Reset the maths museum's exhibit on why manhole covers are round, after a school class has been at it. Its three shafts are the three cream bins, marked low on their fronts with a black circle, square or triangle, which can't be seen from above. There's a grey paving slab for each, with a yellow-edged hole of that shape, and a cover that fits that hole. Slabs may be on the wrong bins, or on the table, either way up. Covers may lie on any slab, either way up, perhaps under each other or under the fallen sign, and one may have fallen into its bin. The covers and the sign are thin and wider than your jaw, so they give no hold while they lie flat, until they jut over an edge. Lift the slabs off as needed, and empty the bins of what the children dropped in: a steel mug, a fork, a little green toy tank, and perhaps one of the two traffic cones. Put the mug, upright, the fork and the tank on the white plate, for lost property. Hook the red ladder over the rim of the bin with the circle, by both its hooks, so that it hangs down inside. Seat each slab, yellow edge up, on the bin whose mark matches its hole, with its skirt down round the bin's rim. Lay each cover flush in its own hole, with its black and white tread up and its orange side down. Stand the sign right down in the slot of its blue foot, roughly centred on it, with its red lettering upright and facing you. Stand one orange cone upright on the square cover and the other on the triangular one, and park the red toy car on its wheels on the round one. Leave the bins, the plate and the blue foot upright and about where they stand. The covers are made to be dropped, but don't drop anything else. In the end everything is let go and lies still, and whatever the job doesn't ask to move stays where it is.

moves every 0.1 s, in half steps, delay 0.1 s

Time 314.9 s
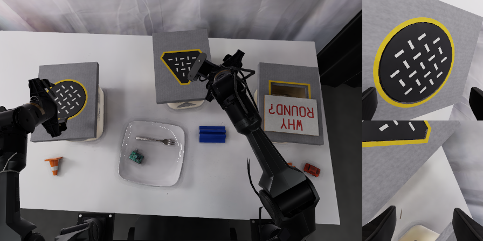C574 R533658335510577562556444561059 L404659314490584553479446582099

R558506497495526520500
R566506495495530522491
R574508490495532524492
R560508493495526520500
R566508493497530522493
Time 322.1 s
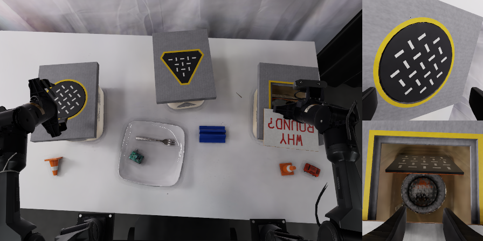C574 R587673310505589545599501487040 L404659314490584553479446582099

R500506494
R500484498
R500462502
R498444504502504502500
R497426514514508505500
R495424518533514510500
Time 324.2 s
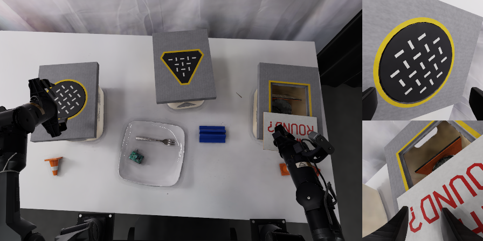C574 R574668290505550587565564459033 L404659313490584553479446582099

R511450475543540530500
R515454471542540532500
R518458465540540534500
R522460463538538534500
R524464463534538538500
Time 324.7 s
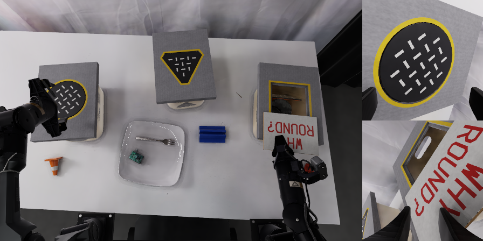C574 R572667282514536592539584462031 L404659313490584553479446582099

R524468463532538541500
R526480467526538543500
R527490471522540543500
R525486483518532531500
R521486489517530525500
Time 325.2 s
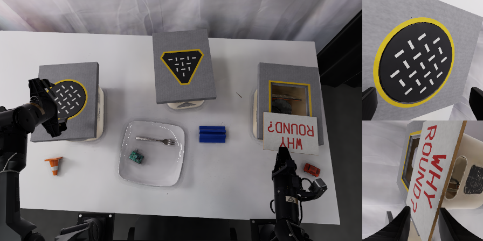C574 R574668275523532592508594466031 L404659313490584553479446582099

R518492495513526519500
R514494495511526518500
R514492497511524516500
R514486499510520510500
R512486499510518508500
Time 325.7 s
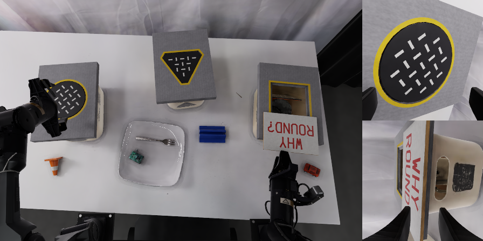C574 R575672274530534589493594466031 L404659313490584553479446582099

R510488500510518508500
R510490500510518508500
R510488502510518508500
R510482504512514505500
R508476504512512503500
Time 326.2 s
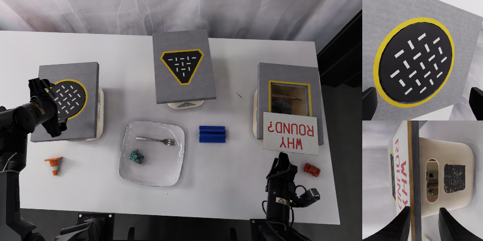C574 R575675273534536587487593466031 L404659313490584553479446582099

R508472506512508499500
R508472506510508500500
R508472506510508500500
R506472506510506500500
R504474506510506500500
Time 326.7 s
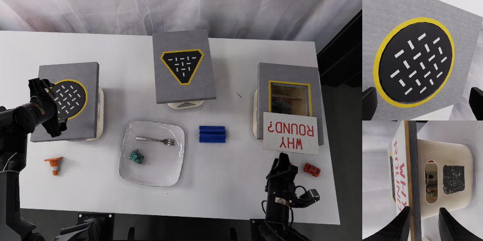C574 R576674273536535587486594468031 L404659313490584553479446582099

R502480506508504500500
R500486504
R498494502
R498498502
hold
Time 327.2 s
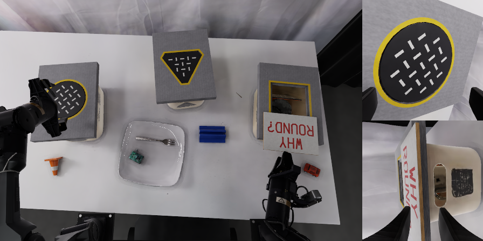C574 R577672273538532587486595471031 L404659313490584553479446582099

hold
R500500508
R505502514500496500500
R507504520
R505506522498492500500
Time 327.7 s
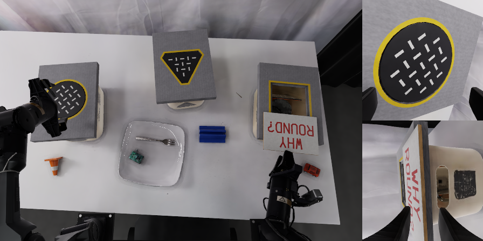C574 R578671275538531587486595473031 L404659313490584553479446582099

R507508524496490500500
R505510522496490500500
R501510516496492500500
R501508512498494500500
R505508512496494500500
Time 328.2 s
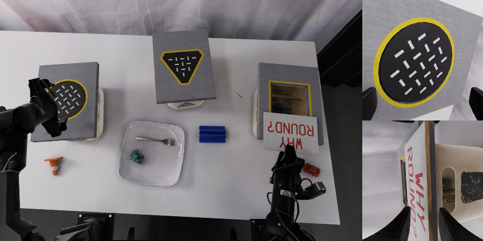C574 R580671279535531589487595472031 L404659313490584553479446582099

R505510512496494500500
R503510512496494500500
R501508512498494500500
R500508508
R498506504
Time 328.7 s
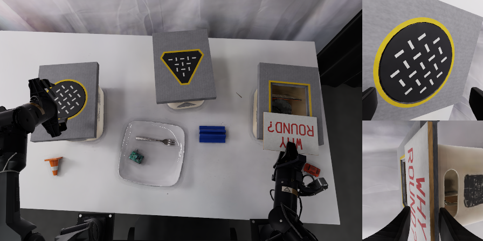C574 R581672281533531589488595472031 L404659313490584553479446582099

R498506500
R500508500
R500508500
R500508498
R500506498
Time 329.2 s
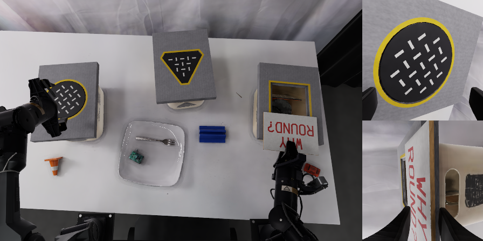C574 R581672281532531590488595471031 L404659313490584553479446582099

R500504498
hold
hold
R502492500
R502482502
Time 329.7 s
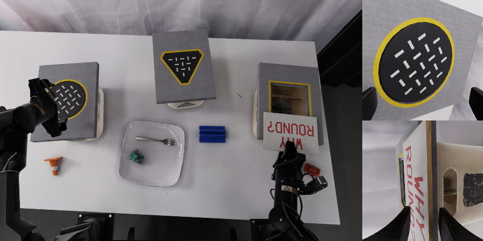C574 R581673281532532589488595470031 L404659313490584553479446582099

R500474504498500500495
R502466504500502502495
R502464504500502502495
R504464504
R504462504
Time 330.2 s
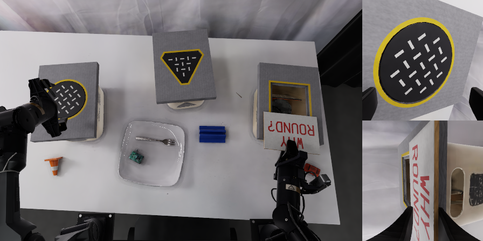C574 R581668282531534589489594468024 L404659313490584553479446582099

R502462504
R502472502504502502492
R500482502504502504492
R500488500
R500488500
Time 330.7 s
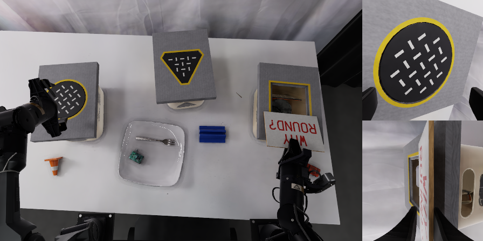C574 R581665283532534589490594468017 L404659313490584553479446582099

R500488500
R500488502
R500490502502500502483
R500494500502500500483
hold
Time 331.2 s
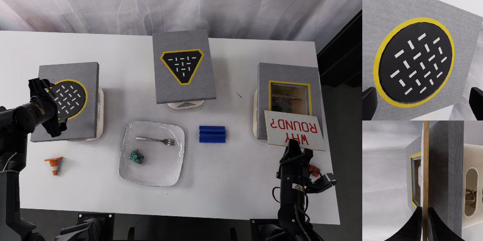C574 R581663283532532589489595470005 L404659313490584553479446582099

R500504498
R500504498
R500504498
R500504498
R502504498
R502504500
R502504500
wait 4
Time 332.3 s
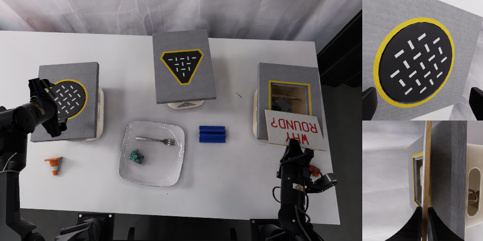C574 R581663283532532589488595470005 L404659313490584553479446582099

R500490500
R500476500
R500462500
R496450502
R484440507500488492496
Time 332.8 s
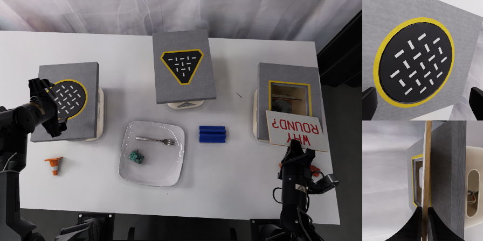C574 R581660282533534588488594469005 L404659313490584553479446582099

R474436509499478484496
R463446514499468474496
R459456516498462468496
R455468516500460466496
R453470516500460464496
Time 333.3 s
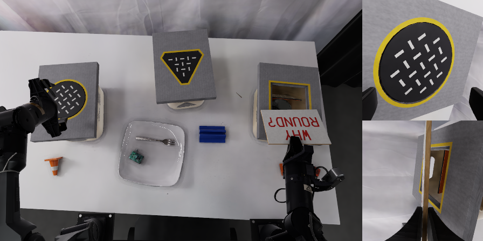C574 R576655283522533592508593464005 L404659313490584553479446582099

R453474516502460464496
R453474516504460460496
R453476516504460460496
R453480516502460460496
R453484514500460460496
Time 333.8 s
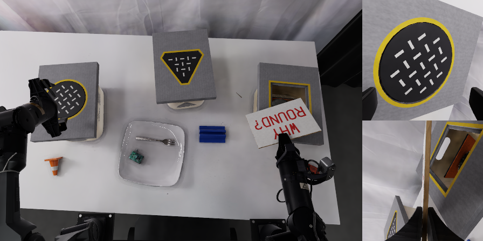C574 R568654285505531595537588469005 L404659313490584553479446582099

R453484514500460460496
R455486514502460460496
R455486514502460460496
R457486512502458460496
R457488512502458460496
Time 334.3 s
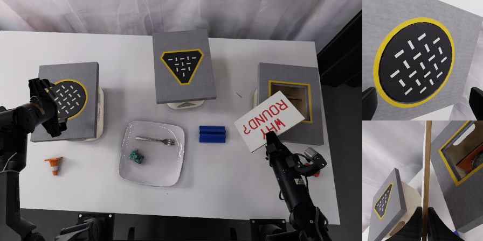C574 R559655286489534593564574480005 L404659313490584553479446582099

R458488510502460460496
R458490510502460460496
R462490510500460460496
R462490510500460460496
R464490508502460462496
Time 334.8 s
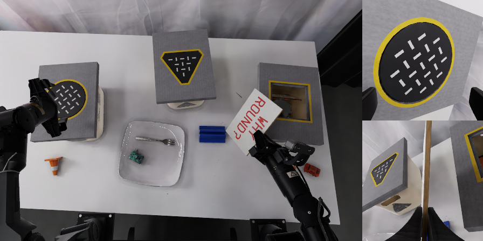C574 R551658287474542587584555499005 L404659313490584553479446582099

R466490508502460464496
R468490508502460464496
R470490507502460464496
R472492507502460462496
R472492507502460464496
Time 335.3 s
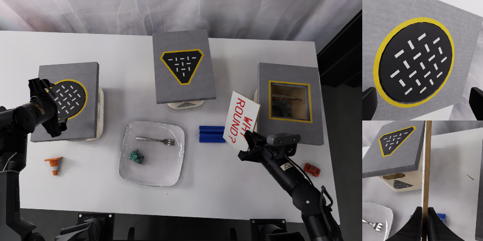C574 R545660287463552577591534521005 L404659313490584553479446582099

R474492507502460464496
R472492505502458464496
R472492505502458466496
R472492505502456466496
R472494505502456466496
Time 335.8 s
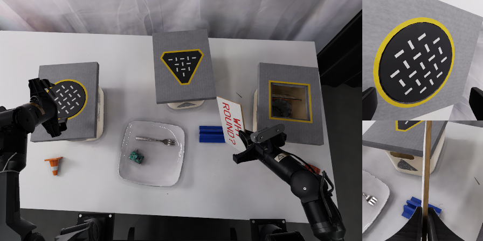C574 R542662287457563565588514545005 L404659313490584553479446582099

R472494505502456466496
R474496507502456466496
R476498507504458466496
R478500509504458466496
R479502511504458466496
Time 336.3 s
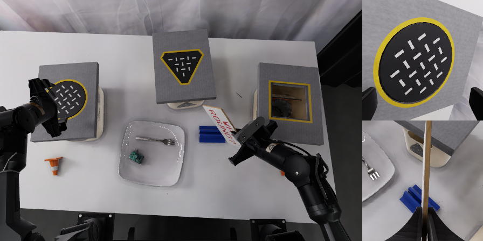C574 R538664288456573552573496568005 L404659313490584553479446582099

R479502513502458468496
R479502513500456468496
R479504515500456468496
R481506515500458468496
R481506515498458468496
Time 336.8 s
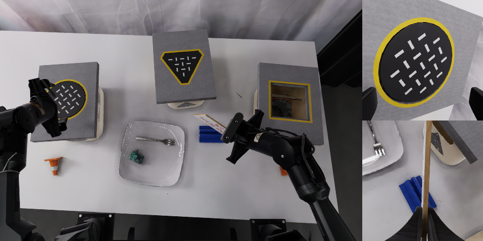C574 R534667290461584538549484586005 L404659313490584553479446582099

R483506515494458468496
R485506515492458468496
R489508515490458468496
R491514512489460471496
R495518512489464473496
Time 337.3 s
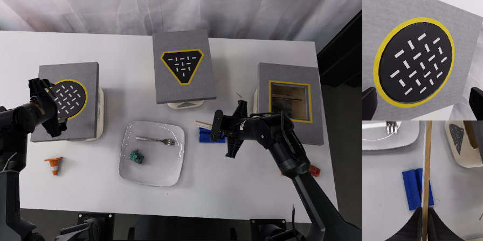C574 R532671293472593522521484597005 L404659313490584553479446582099

R496512508493474480496
R498510504495482488496
R496508504500490494496
R496508504500492498496
R496508504502492498496
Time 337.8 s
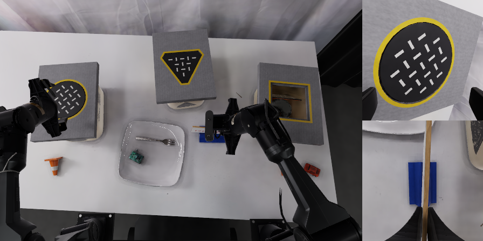C574 R532676294478597514509488599005 L404659313490584553479446582099

R496510506502492500496
R494512506502494500496
R494510506502494500496
R494504506
R496498506
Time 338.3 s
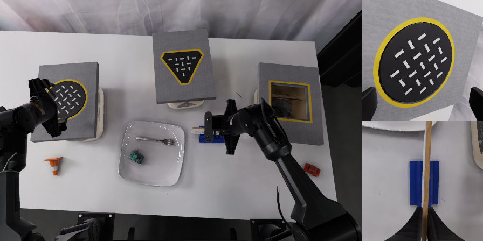C574 R532678294479597512507489599005 L404659313490584553479446582099

R496496506
R496494504
R496494504
R496496504
R498496504
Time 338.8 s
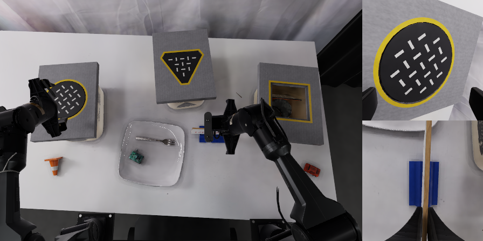C574 R532679294479597513505488599005 L404659313490584553479446582099

R498496504
R498496502
R498496502
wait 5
R500506502
R500512502502498500496
R500516502
R502522500
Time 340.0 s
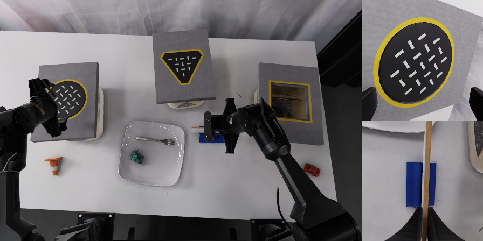C574 R532678295478596515505486599005 L404659313490584553479446582099

R502524496
R502524496
R502526496
R502524496494500500496
R502524496494500500496
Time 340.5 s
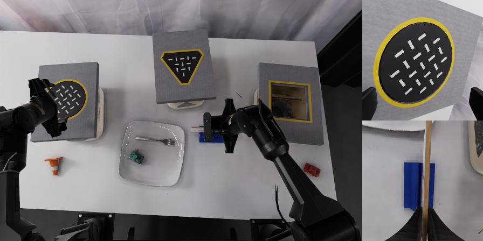C574 R532681296478596515504485599005 L404659313490584553479446582099

R502530496492500500496
R500500500500500500496
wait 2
R500504500
R500498496
R502494494496502500496
R502488492
R502488490
R504496490
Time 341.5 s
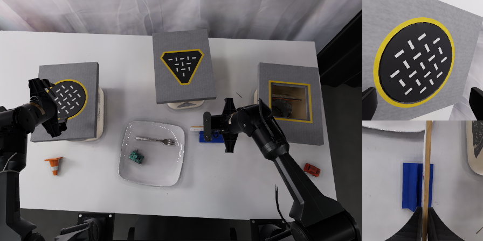C574 R531680296478596516504485599005 L404659313490584553479446582099

R503506488
R504510490
R504516490
R502514492
R502516494496500500496
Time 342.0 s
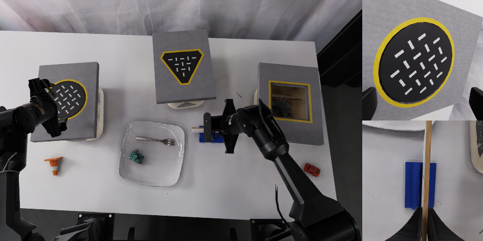C574 R532681295479597515504486599005 L404659313489584553479446582099

R500518496
R500518498
R500522498494502500496
R502526500
R502522500
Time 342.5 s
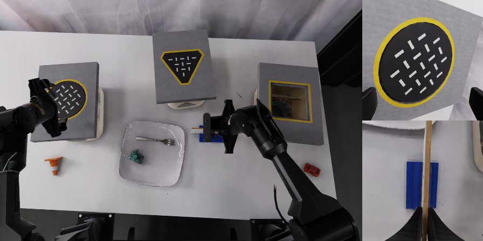C574 R532683296479597513504487599005 L404659313489584553479446582099

R502520500494500500496
R502520500494500502496
R502516500
R502514500
R502514498
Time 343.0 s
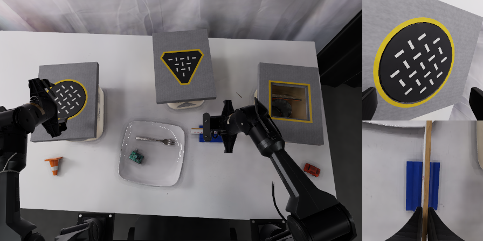C574 R532685296479597512504489599005 L404659313490584553479446582099

R500512498
R500512498
R500512498
R500512498
R500510498
R500510498
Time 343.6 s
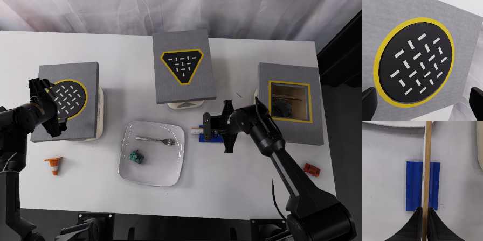C574 R532685296478597512504489599005 L404659313489584553479446582099

R500510498498502500528
R500508498498502500528
R500506496498502498520
R502494496
R502492496
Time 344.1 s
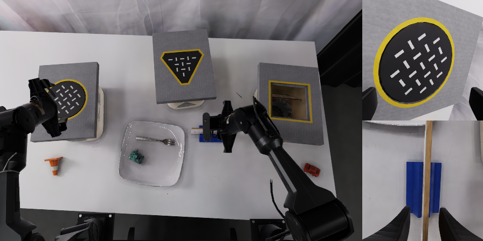C574 R532688296478597511505490599032 L404659313489584553479446582099

R502492496
R500492496
R502492496
R502494498
hold
